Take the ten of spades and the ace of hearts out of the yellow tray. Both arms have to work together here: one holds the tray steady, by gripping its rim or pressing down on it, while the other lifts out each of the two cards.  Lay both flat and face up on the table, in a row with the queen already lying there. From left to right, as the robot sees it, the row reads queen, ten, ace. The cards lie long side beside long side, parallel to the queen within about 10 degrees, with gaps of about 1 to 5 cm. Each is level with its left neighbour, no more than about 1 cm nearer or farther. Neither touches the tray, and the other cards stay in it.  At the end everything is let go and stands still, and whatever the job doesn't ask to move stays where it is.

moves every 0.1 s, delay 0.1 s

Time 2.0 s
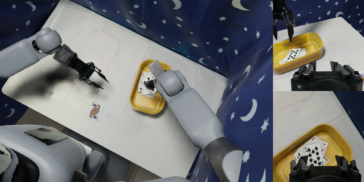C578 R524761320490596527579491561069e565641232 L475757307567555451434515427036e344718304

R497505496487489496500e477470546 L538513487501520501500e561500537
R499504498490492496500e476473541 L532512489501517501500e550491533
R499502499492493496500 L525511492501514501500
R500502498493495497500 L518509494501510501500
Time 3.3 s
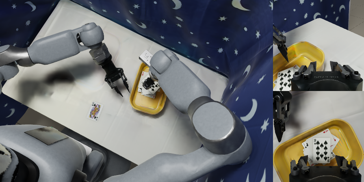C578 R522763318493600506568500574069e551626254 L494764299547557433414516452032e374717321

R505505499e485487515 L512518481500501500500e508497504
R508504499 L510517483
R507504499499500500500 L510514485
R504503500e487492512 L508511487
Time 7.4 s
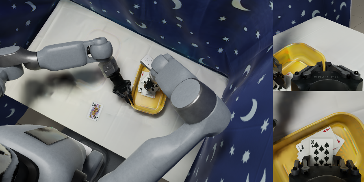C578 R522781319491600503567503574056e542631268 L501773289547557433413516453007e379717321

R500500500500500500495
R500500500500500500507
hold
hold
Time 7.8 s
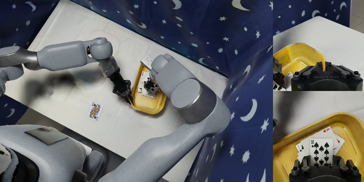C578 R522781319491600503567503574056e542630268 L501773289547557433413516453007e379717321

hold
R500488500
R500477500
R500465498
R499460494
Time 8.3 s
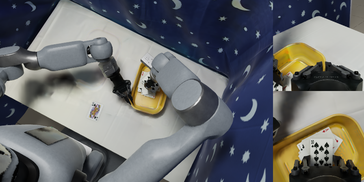C578 R523773318491600503567503574056e543625264 L501773289547557433413516453007e379717321

R499466478500507500500
R499475463500513499500
R497488442499517500500e510475463
R495495433499519501500e510478462
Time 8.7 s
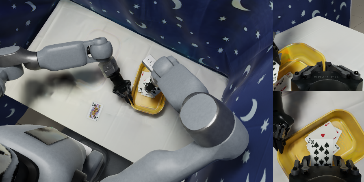C578 R523762307493600506578502562056e546616253 L501773289547557433413516453007e379717321

R492500426499522500500
R487501428499524500500
R467505438499527501500e510499477
R453508449499529501500e508509495
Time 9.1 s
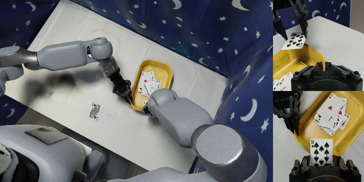C578 R519763281497600509596500529056e551613242 L501773289547557433413516453007e379717321

R439511467499526501500
R431513484499524501500
R429514499499520501500
R429514506499517501500e493558553
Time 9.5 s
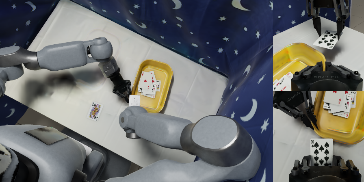C578 R496768274501600509600500491056e551624252 L501773289547557433413516453007e379717321

R439512509500515501500e495563541
R445511510500514502500
R461508508500510501500
R472506506500506500500e499543510
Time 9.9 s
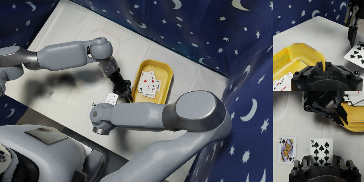C578 R475772277503600508596500471056e548643266 L501773289547557433413516453007e379717321

R487503502500503500500e506532498
R492502500
hold
hold
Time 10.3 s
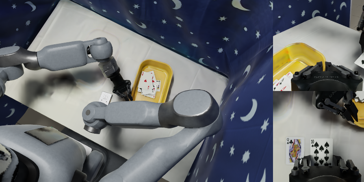C578 R472773278503600508595500469056e547652268 L501773289547557433413516453007e379717321

hold
R499507501
R499514501
R499522498e506535493
R499525498e508543489
R497521496
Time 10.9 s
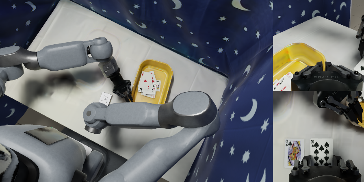C578 R471781278503600509595500469056e548659267 L501773289547557433413516453007e379717321

R499515499
R500511500e503517493
R500510498e504519491
R499505498499501501514
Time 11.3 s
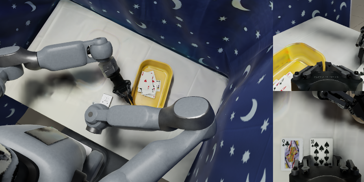C578 R471786278503600508595500469056e549667265 L501773289547557433413516453007e379717321

R500502499500501500513
R500500500500501500510
hold
hold
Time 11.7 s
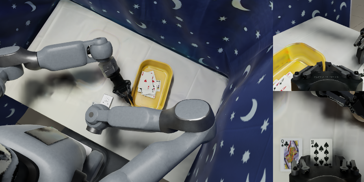C578 R471786278503600509595500467067e550669264 L501773289547557433413516453007e379717321

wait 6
R500489500
R500478500
R507465502501497500527
R514458503501494500527e521480473
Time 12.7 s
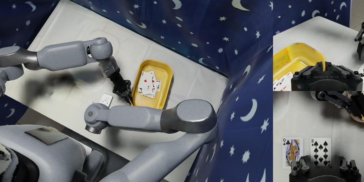C578 R472779277503600507595500469074e553664260 L501773289547557433413516453007e379717321

R531465505501483500520e529474456
R542475506501473501507
R553483507501471499500
R554486508501471499500
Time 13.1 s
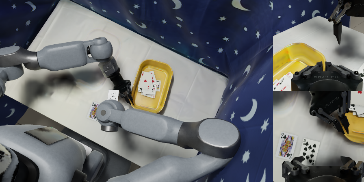C578 R486768279499600508600501504094e562652245 L501773289547557433413516453007e379717321

R550490512500471499500
R547493517500472499500
R541496525501471499500
R545496530501468497500e472434529
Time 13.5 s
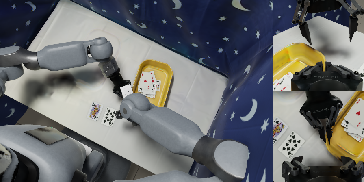C578 R501765285493599508589502546094e563638237 L501773289547557433413516453007e379717321

R541498539500468497500e474458531
R536500546500470497500
R528503555501471498500
R522505559501471498500
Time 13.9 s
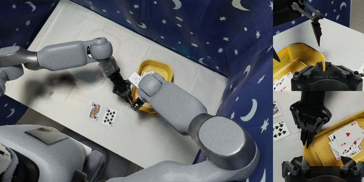C578 R513765302492600504558501581094e552623250 L501773289547557433413516453007e379717321

R517506553501474498500e468497545
R513506546501478499500e474503537
R511505532500484499500
R508504524501489499500
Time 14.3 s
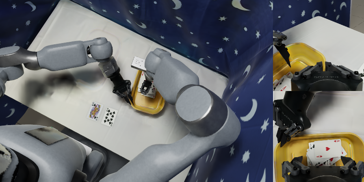C578 R517767320491600502529501596094e543623263 L501773289547557433413516453007e379717321

R504502512501495499500
R503501504
Re503503499
hold
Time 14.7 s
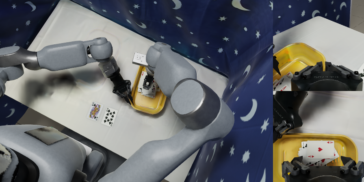C578 R518767323492600502525500597094e542624266 L501773289547557433413516453007e379717321

hold
hold
hold
R499506501
R498513501
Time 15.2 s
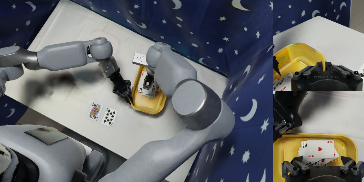C578 R518768323492600503525499597094e542626266 L501773289547557433413516453007e379717321

R495521500
R494525501501500500500e507524504
R495523500e509524502
R495520500
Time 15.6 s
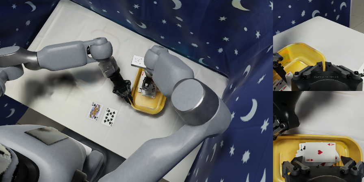C578 R516777323492600503525499597094e543632268 L501773289547557433413516453007e379717321

R498513501
R499509501
R500507501
R500507500e505509498
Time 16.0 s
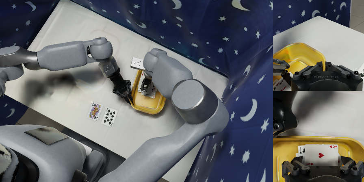C578 R516781324492600503525499597094e544637269 L501773289547557433413516453007e379717321

R499504500501500500495e505507497
R499501500501501500495
R499500500500500500494
R498500499499500500494
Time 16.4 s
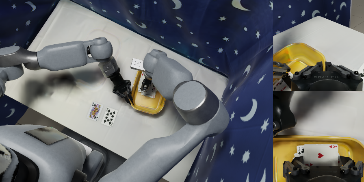C578 R516782324492600504525498597090e545638268 L501773289547557433413516453007e379717321

R499499500500500500494
R499500500500500500494
R499500499500500500494
R499500500500500500494
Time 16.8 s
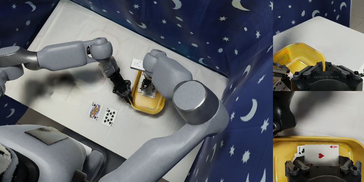C578 R516782324492600504525498597085e545638268 L501773289547557433413516453007e379717321

R499500500500500500495
R500500500500500500495
R500500500500500500507
hold
hold
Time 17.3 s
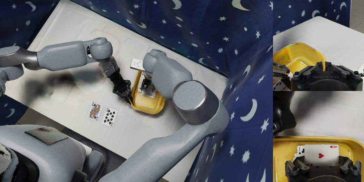C578 R516782324492600504525498597085e545637268 L501773289547557433413516453007e379717321

hold
R501488499
R503476498
R507464498
R508459496
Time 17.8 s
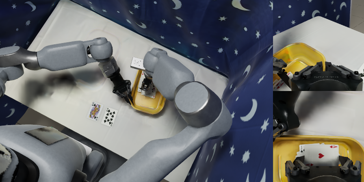C578 R517774323492600504525498597085e546632264 L501773289547557433413516453007e379717321

R510463483 Le500494506
R512469471 Le500493507
R510484450500501500500e521483456
R507493437500502499500e523488450
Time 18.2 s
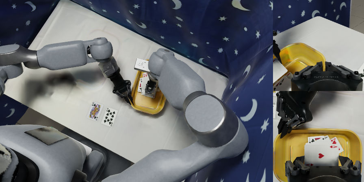C578 R522762313493600505526497596085e550623252 L501773289547557432413516453007e379715322

R493500428
R483499430499501500500
R474501432500501501500 L500500500500500500522
R469504434500501501500 L500500500500500500522
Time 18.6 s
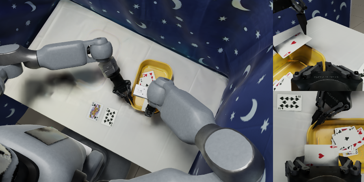C578 R518762286494600506529496596085e557621238 L501773289547557433413516453010e379715323

R456512447499501501500e503507501 L500500500500500500517e500494506
R446519461499501500500e499518529 L501499500500500500505e500493506
R447523480 L495494508
R449524494499500501500 L491488514
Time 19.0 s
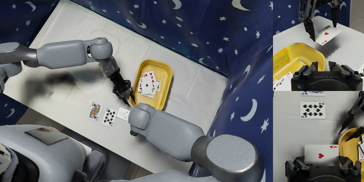C578 R501769270495600505532496595085e558626241 L500772290546557432413515453027e378713325

R464518505 L486479524
R475514504e483510539 L483472528
R489507505e481494529 L483470529
R498503502 L485471526
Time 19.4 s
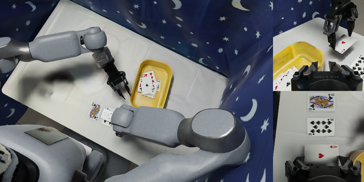C578 R489774271494600505532497595085e554633254 L493763301547557433413515453027e373708328

R503501502 L489477518e490479513
R502500502e485485514 L492483514e492479512
R501500502e485485514 L495492506
R504500502 L498497500
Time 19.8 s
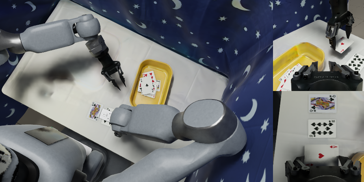C578 R490774271495600505532497595085e550630258 L489756307547557433413516453027e369702331

L500500497
hold
hold
hold
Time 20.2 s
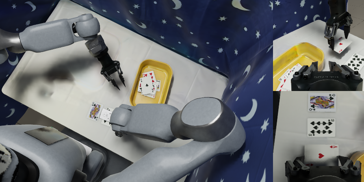C578 R490774271495600505532497595085e549629259 L489756306547557433413516453027e369702331

hold
hold
hold
hold
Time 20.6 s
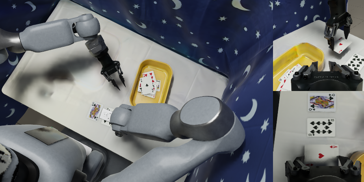C578 R490774272495600506532496595085e548629260 L489756306547557433413516453027e369702331

R500507500
R500514500
R501521498499500499500e483508525
R501524499e478508530
R502520499
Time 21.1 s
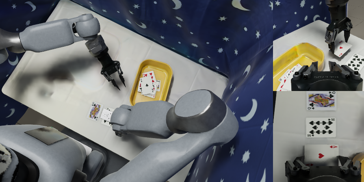C578 R490781272495600506532496595085e545632265 L489756306547557433413516453027e369702331

R501515498
R500511498e491506512
R500509499e490504512
R501505499499500499514
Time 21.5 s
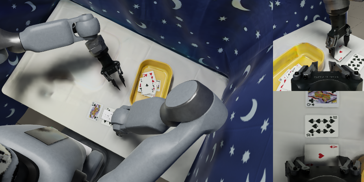C578 R490786272495600505532496595085e541634270 L489756306547557433413516453027e369702331

R500502499500500499509
R499501499500499499506
R498500498
R498500497
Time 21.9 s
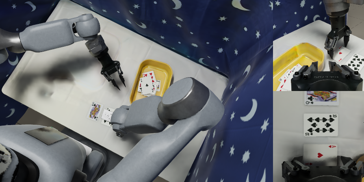C578 R491787272497600506532496595094e540634272 L489756306547557433413516453027e369702331

R499500498
R499500498
hold
hold
hold
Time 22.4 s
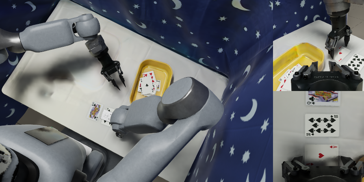C578 R490787272497600505532496595094e540634272 L489756306547557433413516453027e369702331

hold
R500489500
R500477500
R504461500501501501500
R507451499
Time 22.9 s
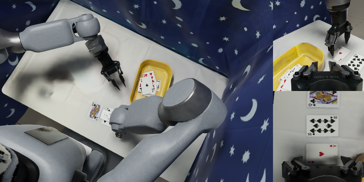C578 R491778271496600504532497595094e541626266 L489756306547557433413516453027e369702331

R516452497502500504500
R523457495503499506500e504446445
R524469495503501504500e501459454
R519478496502501502500
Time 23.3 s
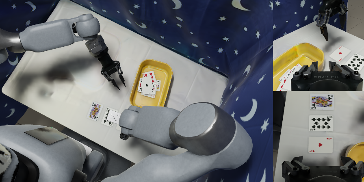C578 R497762269490599507532496595094e543609251 L489756306547557433413516453027e369702331

R509489498
R504496501
hold
hold
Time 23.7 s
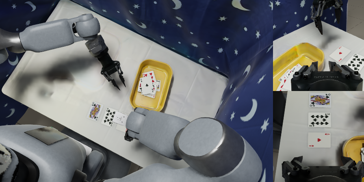C578 R500759269489599507532496595094e543604245 L489756306547557433413516453027e369702331

hold
hold
hold
hold
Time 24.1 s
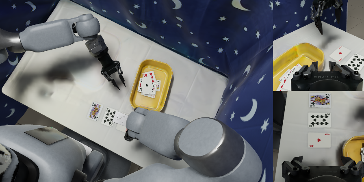C578 R500759269489599508532496595094e543604245 L489756306547557433413516453027e369702331

hold
hold
hold
hold
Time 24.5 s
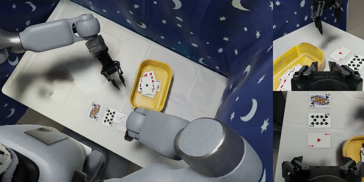C578 R500759269489599508532496595094e543604245 L489756306547557433413516453027e369702331

hold
hold
hold
hold
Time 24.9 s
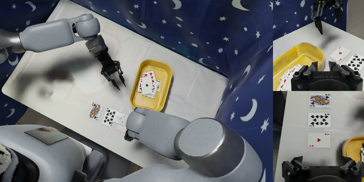C578 R500759269489599508532496595094e543604245 L489756306547557433413516453027e369702331

done
